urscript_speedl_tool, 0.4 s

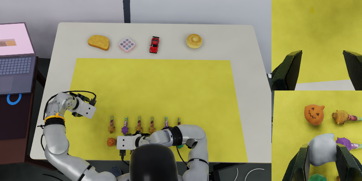R -43 921 204, -59 77 25, 3 -29 96, 30. L -214 883 336, 25 95 20, -44 29 -85, 54. Camera 972, 0 90 43, 100 0 0

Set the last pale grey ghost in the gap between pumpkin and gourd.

speedl(in_tool([-0.014, -0.012, 0.024, 0.04, 0.00, -0.08]), a=5) # right
rq_move(255) # right
speedl(in_tool([0.000, 0.000, 0.000, 0.00, 0.00, 0.00]), a=5) # left
rq_move(78) # left
